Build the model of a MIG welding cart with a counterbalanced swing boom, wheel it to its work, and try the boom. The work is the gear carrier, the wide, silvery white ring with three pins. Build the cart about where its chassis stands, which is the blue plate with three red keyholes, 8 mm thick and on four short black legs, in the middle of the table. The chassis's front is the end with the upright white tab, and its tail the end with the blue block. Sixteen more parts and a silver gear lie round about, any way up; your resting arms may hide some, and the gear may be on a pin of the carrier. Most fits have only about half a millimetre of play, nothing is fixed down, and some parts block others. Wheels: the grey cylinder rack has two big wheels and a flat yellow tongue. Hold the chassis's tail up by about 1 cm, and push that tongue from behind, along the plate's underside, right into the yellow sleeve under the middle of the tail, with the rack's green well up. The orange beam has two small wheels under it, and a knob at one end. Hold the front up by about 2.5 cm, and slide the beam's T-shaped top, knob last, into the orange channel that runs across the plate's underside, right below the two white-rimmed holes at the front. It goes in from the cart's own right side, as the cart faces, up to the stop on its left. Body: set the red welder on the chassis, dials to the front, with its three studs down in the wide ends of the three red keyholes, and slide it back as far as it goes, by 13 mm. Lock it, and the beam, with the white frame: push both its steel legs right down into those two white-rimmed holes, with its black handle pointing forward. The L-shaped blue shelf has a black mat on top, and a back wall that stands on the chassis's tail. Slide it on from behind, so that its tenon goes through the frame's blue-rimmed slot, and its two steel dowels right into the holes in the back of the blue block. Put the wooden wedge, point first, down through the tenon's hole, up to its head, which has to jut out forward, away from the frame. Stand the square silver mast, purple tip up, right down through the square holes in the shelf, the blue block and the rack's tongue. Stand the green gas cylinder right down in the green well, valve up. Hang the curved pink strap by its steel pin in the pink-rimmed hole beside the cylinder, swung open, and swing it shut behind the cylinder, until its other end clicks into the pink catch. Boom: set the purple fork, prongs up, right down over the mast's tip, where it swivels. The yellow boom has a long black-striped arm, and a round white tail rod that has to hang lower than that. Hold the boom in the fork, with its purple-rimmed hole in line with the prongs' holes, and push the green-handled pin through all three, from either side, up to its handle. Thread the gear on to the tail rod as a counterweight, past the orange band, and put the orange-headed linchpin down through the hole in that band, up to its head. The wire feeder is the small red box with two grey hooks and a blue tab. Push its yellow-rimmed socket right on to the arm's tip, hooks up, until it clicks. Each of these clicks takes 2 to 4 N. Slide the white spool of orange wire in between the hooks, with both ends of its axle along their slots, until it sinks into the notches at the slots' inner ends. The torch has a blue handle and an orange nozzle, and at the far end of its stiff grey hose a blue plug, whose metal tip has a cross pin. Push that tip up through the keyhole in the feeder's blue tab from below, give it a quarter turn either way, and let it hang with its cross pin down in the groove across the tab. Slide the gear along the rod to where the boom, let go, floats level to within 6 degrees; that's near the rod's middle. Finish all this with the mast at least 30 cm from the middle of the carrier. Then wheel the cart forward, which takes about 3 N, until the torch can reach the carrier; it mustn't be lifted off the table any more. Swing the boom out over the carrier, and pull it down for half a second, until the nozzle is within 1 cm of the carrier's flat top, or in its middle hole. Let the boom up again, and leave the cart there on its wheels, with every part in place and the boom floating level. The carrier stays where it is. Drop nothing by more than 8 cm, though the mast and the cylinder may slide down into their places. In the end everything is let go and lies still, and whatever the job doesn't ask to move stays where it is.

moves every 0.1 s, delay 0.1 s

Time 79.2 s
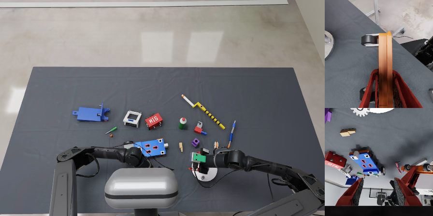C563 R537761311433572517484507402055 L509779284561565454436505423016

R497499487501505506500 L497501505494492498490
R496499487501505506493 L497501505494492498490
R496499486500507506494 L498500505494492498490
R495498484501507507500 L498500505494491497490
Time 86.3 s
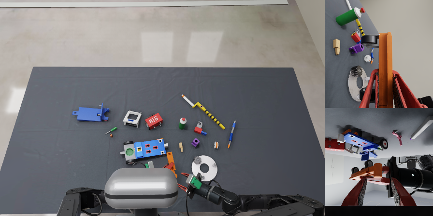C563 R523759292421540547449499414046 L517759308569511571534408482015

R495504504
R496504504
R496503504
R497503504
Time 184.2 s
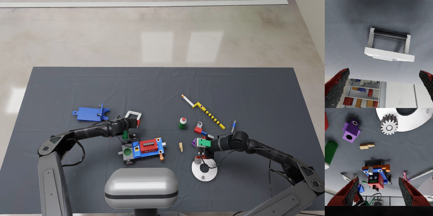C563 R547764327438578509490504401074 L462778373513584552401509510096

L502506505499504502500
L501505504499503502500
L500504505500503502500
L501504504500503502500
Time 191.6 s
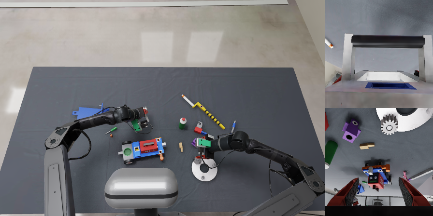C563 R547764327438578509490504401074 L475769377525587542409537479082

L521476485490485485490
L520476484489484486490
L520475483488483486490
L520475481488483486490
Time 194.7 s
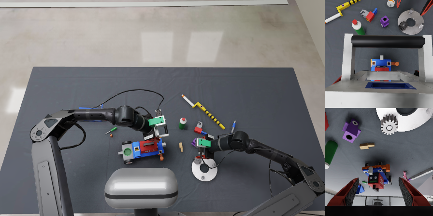C563 R547764327438578509490504401074 L499734339550586509518500402082

L502511502
L507539507
L513572508
L516596500
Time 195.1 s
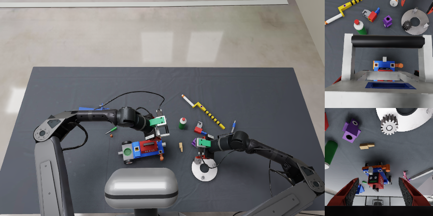C563 R547764327438578509490504401074 L500738341550586511518502402082

L516596489496500500490
L512571484496501500490
L506536486497501500490
L502510495
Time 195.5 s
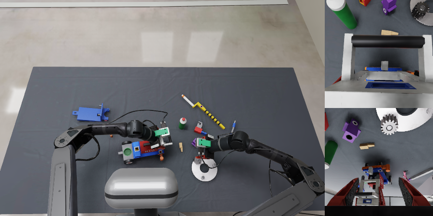C563 R547764327438578509490504401074 L505771340550586509518500402082

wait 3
L498501501
L497501500
L496501500
L495502500
L496502499
L495502499
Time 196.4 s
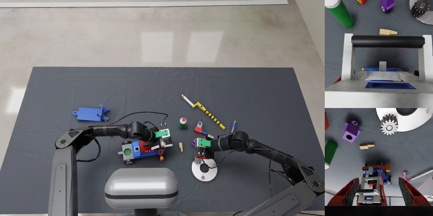C563 R547764327438578509490504401074 L505773339550586509518500402082

L495502499
L496502500501500501490
L496503500
L497503499
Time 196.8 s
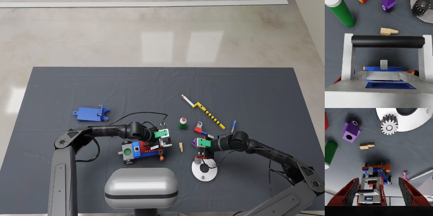C563 R547764327438578509490504401074 L504773339550586510518501402082

L497504499
L496504499
L496504500
L496503500
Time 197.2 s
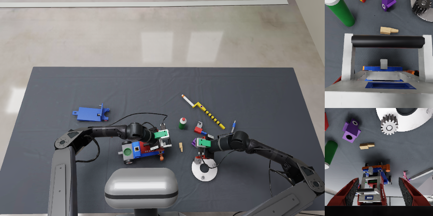C563 R547764327438578509490504401074 L504774339550586510518501402082

L497502500
L497502500
L497502500
L497501500
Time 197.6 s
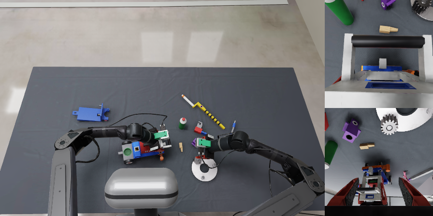C563 R547764327438578509490504401074 L504774339550586510518501402082

L498501500
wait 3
L499500500
L498501500
L498501500
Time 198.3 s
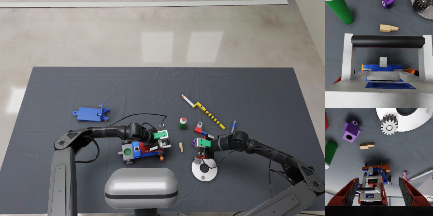C563 R547764327438578509490504401074 L503775339550586510518501402082

L498501500
L499502499
L500502500
L500502500
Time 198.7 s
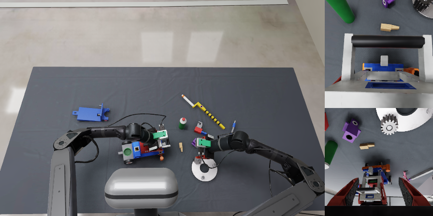C563 R547764327438578509490504401074 L503775339549586510518501402082

L500503500
L500503501
L500503501
L501503500
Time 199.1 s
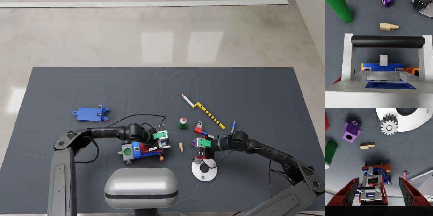C563 R547764327438578509490504401074 L503776339549586510517501402082

L501503500
L501503500
L501502501
L501502501
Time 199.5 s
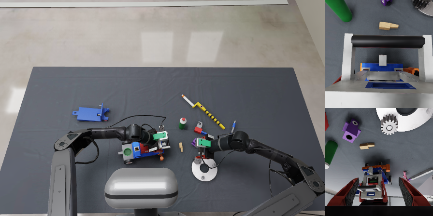C563 R547764327438578509490504401074 L503777338549586510517501402082

L501502501
L501503501
L501503501
L500504500
L500504500
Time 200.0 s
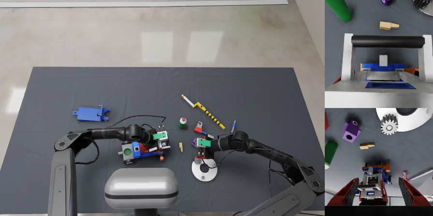C563 R547764327438578509490504401074 L503777338550586510517501402082

L500504500
L501503500
L501503500
L501503500
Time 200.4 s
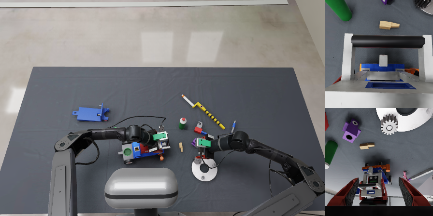C563 R547764327438578509490504401074 L503778338550586510517501402082

L500504501
L500504501
L500504501
L501503500
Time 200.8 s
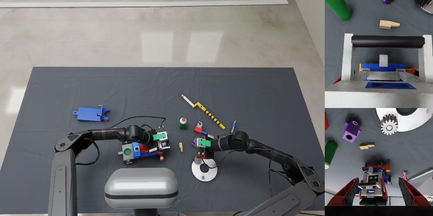C563 R547764327438578509490504401074 L503779338550586510517501402082

L500504501
L500504501
L500503501
L501503501
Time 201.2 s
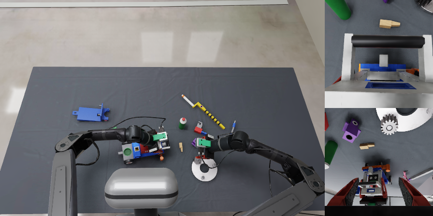C563 R547764327438578509490504401074 L503780338550586510518501402082

L501504501
L500504501
L500503501
L500503501
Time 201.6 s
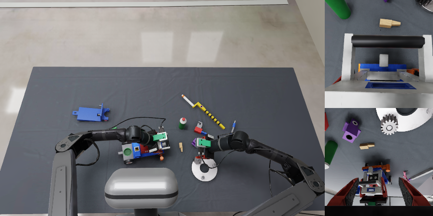C563 R547764327438578509490504401074 L503781338550586510518501402082

L500503501
L499503501
L499503501
L499503501
L499503501
L500500500
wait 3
L500500500500500500516
L500500500500500500516
L500500500500500500513
L501499499
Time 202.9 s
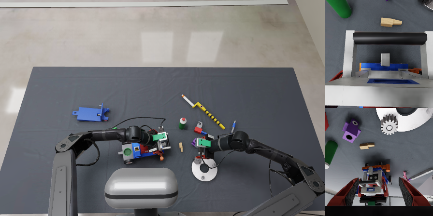C563 R547764327438578509490504401074 L502781339550586511518502402095

L501498499
L501498499
hold
L498494499
L495488499
L492484499
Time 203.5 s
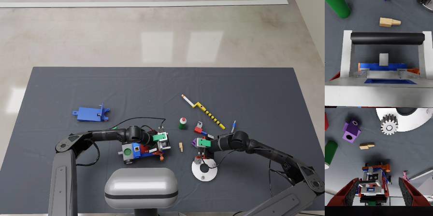C563 R547764327438578509490504401074 L503781338550586509517501401096

L488481501
L487484502
L489486502
L492492502
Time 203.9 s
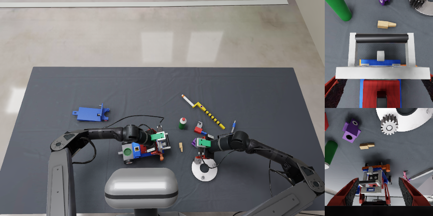C563 R547764327438578509490504401074 L500775337551586509517501401096

L495496502
L497499501
L498499500
L498499501
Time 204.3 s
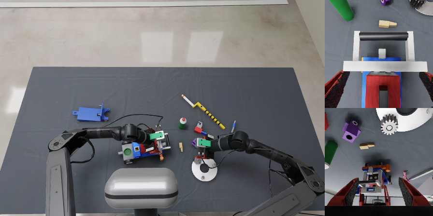C563 R547764327438578509490504401074 L499773337551586510517501401096

L498499501
hold
hold
hold
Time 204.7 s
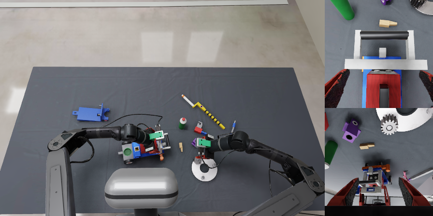C563 R547764327438578509490504401074 L499773338550586510517501401096

hold
L491485500
L475457497
L468447499
L476465506
L490487506
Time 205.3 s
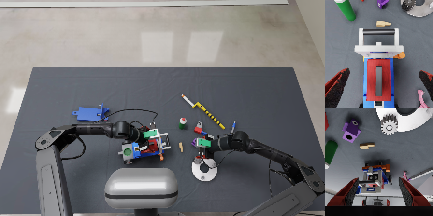C563 R547764327438578509490504401074 L491760336551586509517501401096

L498499501
L501501498
L501501498
L502501499
L501500499
hold
L499502502500498500500
L492505510500493501500
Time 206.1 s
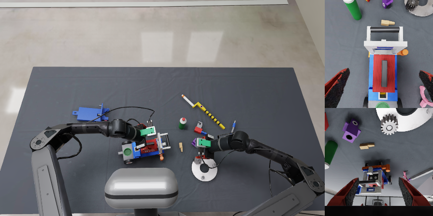C563 R547764327438578509490504401074 L489758337550586511518502402096

L481510519501487503500
L469514529502481504500
L458517537503475504500
L447519542505469504500
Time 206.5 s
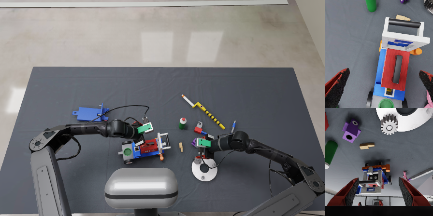C563 R547764327438578509490504401074 L483761344544587522537505407096

L439519543506466504500
L433518542507465503500
L428515540508464501500
L425512535509464500500
